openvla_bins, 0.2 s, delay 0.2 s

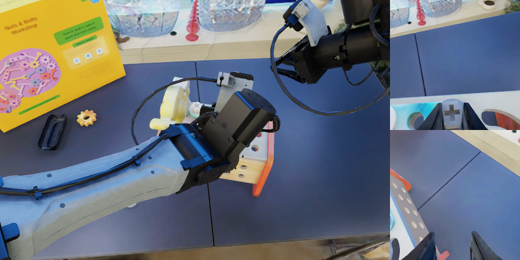R 178 -138 548, -56 -3 83, 66 -62 43, 32. L 71 -42 566, 18 -43 88, 98 19 -10, 18. Camera 631, 1 -56 -83

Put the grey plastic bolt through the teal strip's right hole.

128 128 128 128 128 128 84 128 128 128 128 128 128 18
